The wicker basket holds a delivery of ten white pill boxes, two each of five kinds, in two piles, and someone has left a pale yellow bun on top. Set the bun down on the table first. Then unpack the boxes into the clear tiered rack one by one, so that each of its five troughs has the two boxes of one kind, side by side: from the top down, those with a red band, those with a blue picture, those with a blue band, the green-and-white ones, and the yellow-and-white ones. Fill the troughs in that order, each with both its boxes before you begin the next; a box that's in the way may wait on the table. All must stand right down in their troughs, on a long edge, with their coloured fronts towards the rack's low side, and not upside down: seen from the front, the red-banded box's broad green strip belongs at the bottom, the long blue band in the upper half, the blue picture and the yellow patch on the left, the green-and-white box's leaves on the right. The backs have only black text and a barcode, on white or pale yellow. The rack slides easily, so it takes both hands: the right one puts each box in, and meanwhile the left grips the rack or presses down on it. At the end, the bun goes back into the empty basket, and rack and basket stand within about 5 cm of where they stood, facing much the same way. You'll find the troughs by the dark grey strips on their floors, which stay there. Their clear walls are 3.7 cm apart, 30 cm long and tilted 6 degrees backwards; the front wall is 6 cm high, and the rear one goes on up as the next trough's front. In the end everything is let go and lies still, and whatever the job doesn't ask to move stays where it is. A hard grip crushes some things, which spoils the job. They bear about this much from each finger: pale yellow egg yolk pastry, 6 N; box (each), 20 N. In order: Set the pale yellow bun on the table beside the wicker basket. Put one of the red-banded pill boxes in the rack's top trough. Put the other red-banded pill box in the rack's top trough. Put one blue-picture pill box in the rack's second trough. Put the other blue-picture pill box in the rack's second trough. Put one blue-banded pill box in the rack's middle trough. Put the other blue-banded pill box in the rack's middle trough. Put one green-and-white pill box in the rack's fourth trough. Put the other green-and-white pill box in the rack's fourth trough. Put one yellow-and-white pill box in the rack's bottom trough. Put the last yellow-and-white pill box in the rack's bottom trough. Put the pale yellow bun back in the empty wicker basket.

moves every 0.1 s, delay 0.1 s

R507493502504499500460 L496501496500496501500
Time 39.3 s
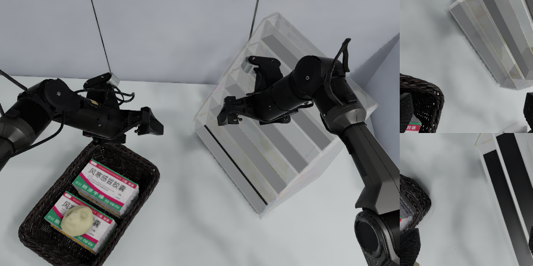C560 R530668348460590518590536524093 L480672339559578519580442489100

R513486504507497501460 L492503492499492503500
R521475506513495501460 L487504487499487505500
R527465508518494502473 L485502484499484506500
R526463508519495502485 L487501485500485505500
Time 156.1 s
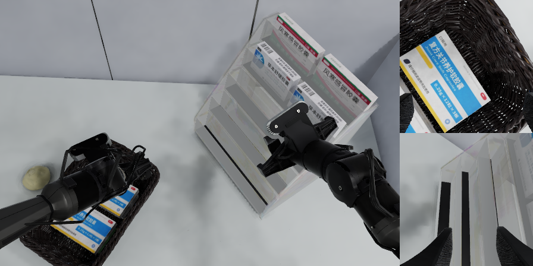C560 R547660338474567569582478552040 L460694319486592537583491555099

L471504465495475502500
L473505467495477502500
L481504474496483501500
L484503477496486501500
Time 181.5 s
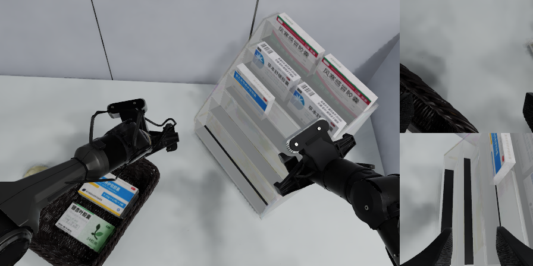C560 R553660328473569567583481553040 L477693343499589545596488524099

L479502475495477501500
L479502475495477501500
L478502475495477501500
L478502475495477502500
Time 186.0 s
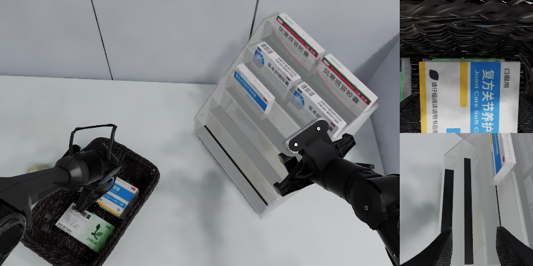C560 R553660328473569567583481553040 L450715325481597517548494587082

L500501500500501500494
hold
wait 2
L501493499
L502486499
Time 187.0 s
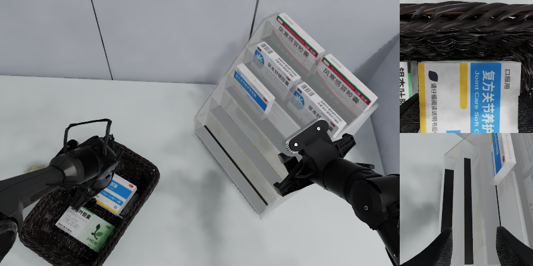C560 R553660328473569567583481553040 L450704326481596518550494587079

L504451500502500499500
L504455500502501498500
R495498498497500503500 L515459500505506495500
R491496496494500506500 L525463500508512493500
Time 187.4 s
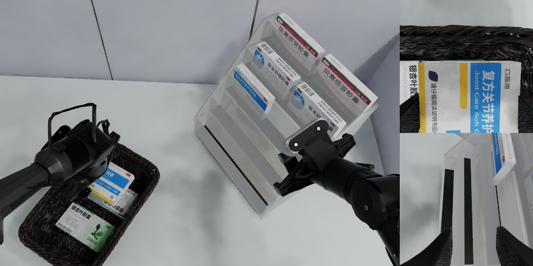C560 R553660328473570567583481553040 L450693326482596520551492586078

R482492492489500510500 L534466501512515490500
R474487491485501515500 L538467502513517489500
R469486489482502518500 L541468503514518487500
R467487488481502518500 L541469502514519488500
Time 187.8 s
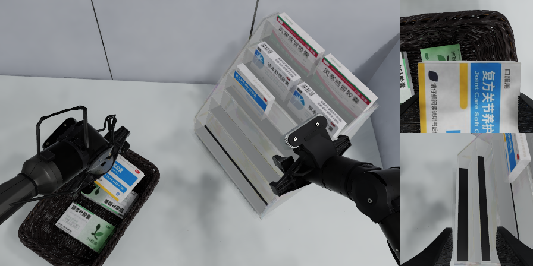C560 R545656324463575556584501554040 L462682327498593536565474572078

R466487488480502518500 L540469501514519487500
R466487488480501518500 L540469501515518487500
R466486488480501519500 L540468501515518487500
R466486487480501519500 L541468501515518487500
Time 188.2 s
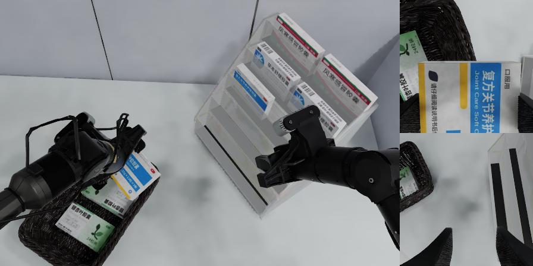C560 R537653320452577543583524550040 L472676328514588546573459555078

R466485487480501519500 L541467501514519487500
R466485487480501518500 L541466501514519487500
R466484487480501518500 L540465500515519487500
R468485488481501517500 L538466500514517488500
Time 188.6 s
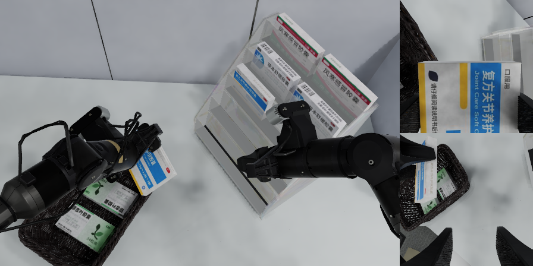C560 R525648314437573526576552539040 L484667329536576553576443530078

R476488492486500513500 L529472500511513490500
R480492495489500510500 L525475499510511491500
R482495497492500508500 L523476499509510491500
R482496498493500507500 L521476500508509492500
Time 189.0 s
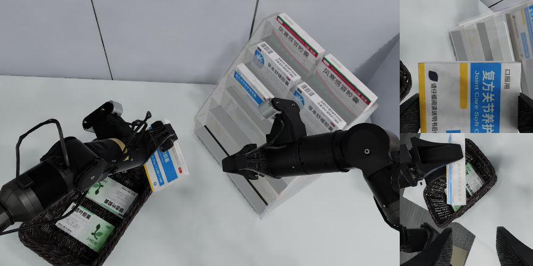C560 R520646312431569519571562532040 L491663330546570555575436517078

R484497499494500506500 L519478499507507493500
R487498501495501505500 L516479500506506493500
R490497503497501504500 L512481500505504494500
R491499505498501503500 L512482501505504494500
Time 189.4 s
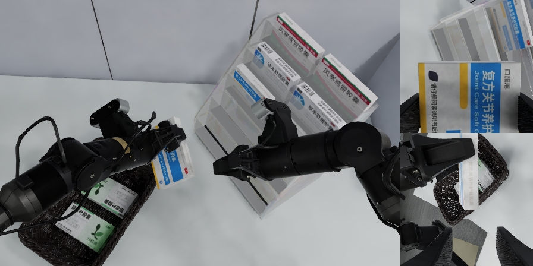C560 R517646310428568515569566529040 L495660329553566553574433509078

R491501506499501503500 L511482502505503494500
R490503507499501503500 L512481502506503494500
R489504507500501503500 L512481502506503494500
R490504506 L510482502505503494500
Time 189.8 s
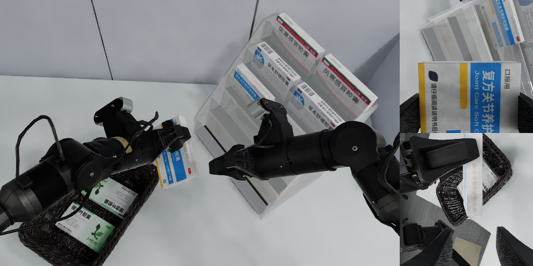C560 R514647311427567515568568529040 L497658329557562554572431503078

R493503505 L509484501504502495500
R495502505 L506486501503501496500
R496502504 L504487502502500496500
R496502504 L504488502502500497500
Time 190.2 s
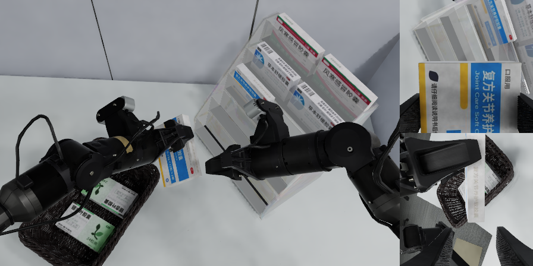C560 R514647311427567515568568529040 L498658329558561553572430502078

R497502504 L504488502502500497500
R498501504 L503490502502499497500
R499500502 L502493501
R500500502 L502496500
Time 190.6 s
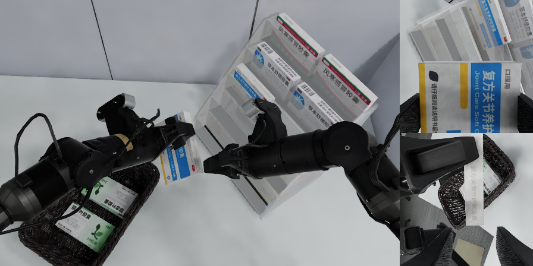C560 R513648312426566515567569528040 L499655330559559555570429501078

L501497499
L501498499
L500498499
hold
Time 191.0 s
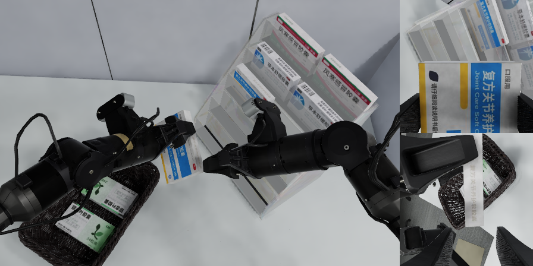C560 R513648312426566515567569528040 L499655330560559555569428501078

hold
hold
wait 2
R495503503
R490507506500499499500
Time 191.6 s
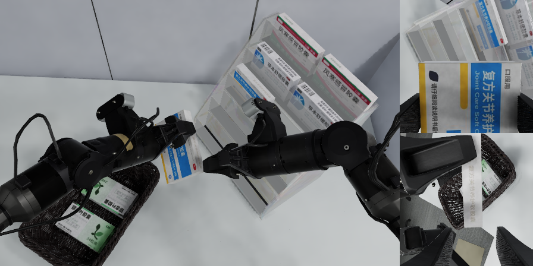C560 R513648312426566515567569528040 L499655330560558555569428501078

R484512509
R478515510501498500500
R481512508
R485509505
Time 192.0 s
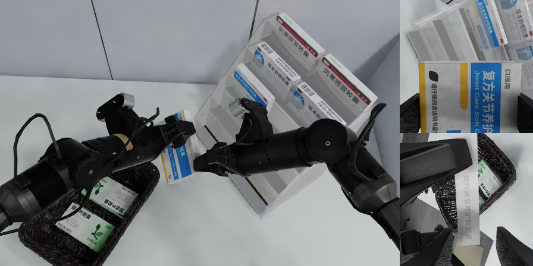C560 R507653315427566514567568529040 L499655330560558555569428501078

R491504502
R495502500
R498501499500500500495
R498501498500500500495
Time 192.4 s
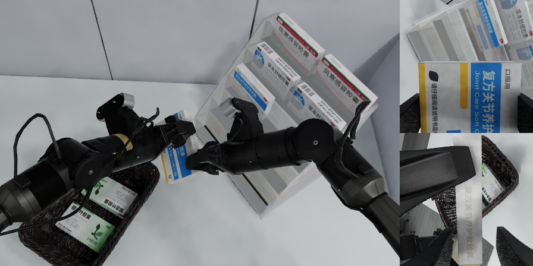C560 R505654316426566515567568529037 L499655330560558555569428501078

R498501498500500500492
R499501498500500500492
R500500499500500500492
R500499499500500500492
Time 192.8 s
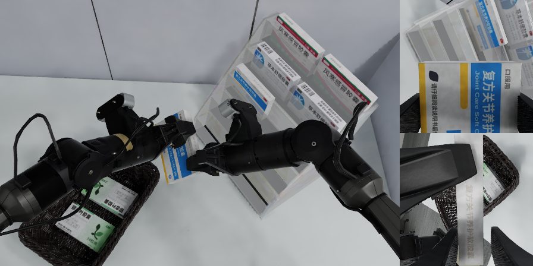C560 R505654315426566514567568530026 L499655330560558555569428501078

R500499499500500500492
R501499500500500500492
R501499500500500500493
hold
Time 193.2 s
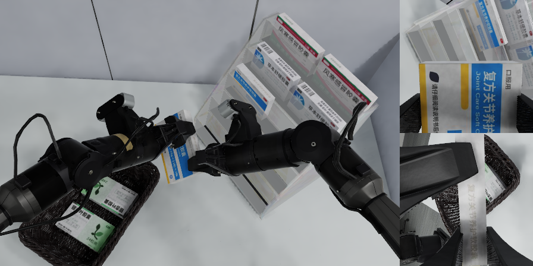C560 R504654315426566514567568530018 L499654330560558555569428501077

hold
hold
hold
L500500500500501501519
L501500500500501500519
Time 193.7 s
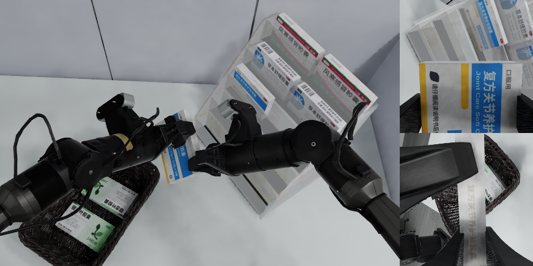C560 R504654315426566514567568530018 L499654330560558555569428501090

L500500500500501501510
L500500500
hold
hold
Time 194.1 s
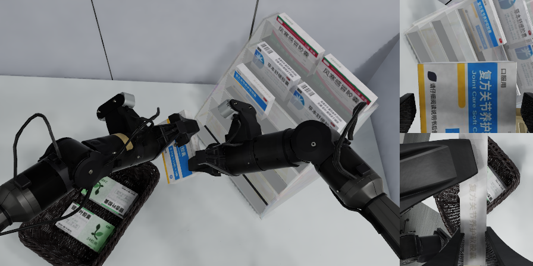C560 R504654315426566514567568530018 L499654330560558555569428500095

R504504502 L497499497
R509508504500500499500 L494497495
R517514505503498494500 L492494493
R523518505506495490500 L491493492
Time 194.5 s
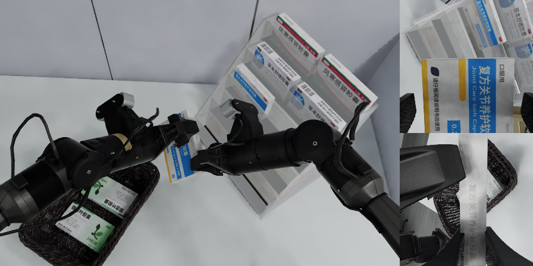C560 R507656317428568515568566531017 L498652328561558554569428500095

R528518505509493484500 L494501499501502502500
R532517505511492480500 L497510507502504505500
R536514506512492477500 L501522518504510509500
R538508508513493477500 L505530526505514512500
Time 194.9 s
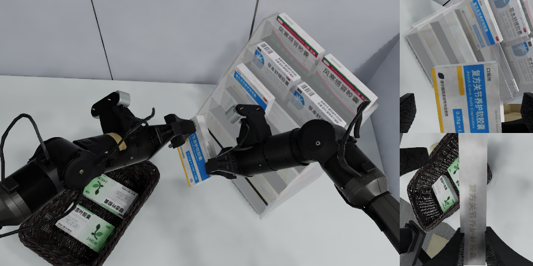C560 R516662317440578515576551540017 L497653330561559553572431494095

R540503511513494477500 L507533531507517513500
R542501513513495477500 L508533531507518514500
R544498515513496476500 L508533531508518514500
R546496516513496476500 L507532531508518514500
